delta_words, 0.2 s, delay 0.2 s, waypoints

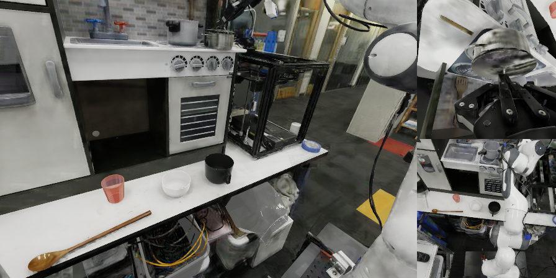R 47 -20 871, -66 69 28, -39 0 -92, 4. Camera 585, 4 48 88, 100 -8 0

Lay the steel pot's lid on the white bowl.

R right 1 up 29 near 1 cw 1 close 4
